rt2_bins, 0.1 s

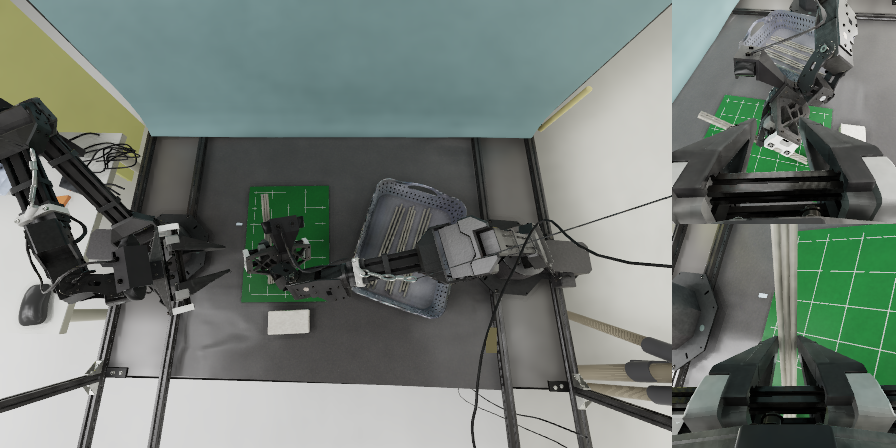R 11 171 96, 57 48 -67, 29 -88 -38, 17. L -64 212 276, 30 -83 -46, -95 -28 -12, 39. Camera -141 -5 809, 27 1 -96, 2 -100 0

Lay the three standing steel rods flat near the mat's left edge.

0 131 132 122 129 142 131 213 128 128 128 128 128 128 98
